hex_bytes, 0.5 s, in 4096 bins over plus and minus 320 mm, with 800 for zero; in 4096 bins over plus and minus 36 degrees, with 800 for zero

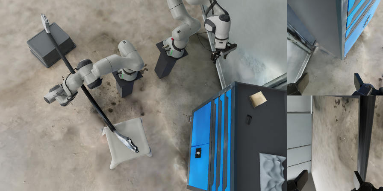R -433 1888 734, 48 48 73, -39 87 -31, 88. L 708 1363 714, 26 88 -41, -88 4 -47, 88. Camera 2312, 10 95 30, 99 -10 0

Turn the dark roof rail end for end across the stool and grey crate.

7CE91E95C63289F77A000800800800800800800006
